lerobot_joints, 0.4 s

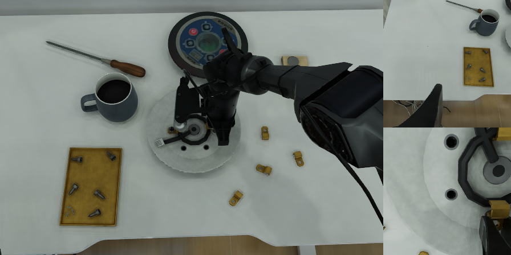R joints 33 145 -95 -2 44 -55, 371 -55 55, 0 0 -100, 100 0 0, 14. L joints 1 -2 -29 0 74 -1, 82 306 354, 75 -2 -66, -1 -100 2, 100. Camera 8 34 863, 41 -4 -91, -5 -100 2
{"right_j1.pos": 32.6, "right_j2.pos": 144.7, "right_j3.pos": -95.1, "right_j4.pos": -1.8, "right_j5.pos": 44.3, "right_j6.pos": -54.8, "right_grip.pos": 14, "left_j1.pos": 0.8, "left_j2.pos": -1.7, "left_j3.pos": -28.9, "left_j4.pos": 0.5, "left_j5.pos": 74.2, "left_j6.pos": -0.8, "left_grip.pos": 100}

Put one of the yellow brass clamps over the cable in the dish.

{"right_j1.pos": 32.4, "right_j2.pos": 146.1, "right_j3.pos": -94.8, "right_j4.pos": -1.8, "right_j5.pos": 42.3, "right_j6.pos": -54.9, "right_grip.pos": 0, "left_j1.pos": 0.8, "left_j2.pos": -1.7, "left_j3.pos": -28.9, "left_j4.pos": 0.5, "left_j5.pos": 74.2, "left_j6.pos": -0.8, "left_grip.pos": 100}
